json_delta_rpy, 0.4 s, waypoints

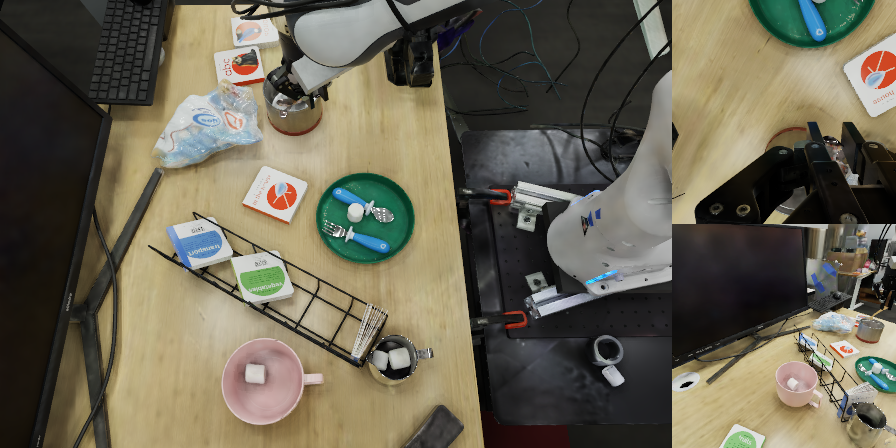R 482 -192 222, -5 2 -100, 84 54 -3, 21. Camera 454 275 851, 0 -37 -93, -100 1 0

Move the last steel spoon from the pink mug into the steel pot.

{"arm": {"position": {"x": -2.8, "y": -54.8, "z": -37.7}, "rotation": {"roll": 2.1, "pitch": 0.6, "yaw": -0.1}, "grip": 0.00}}
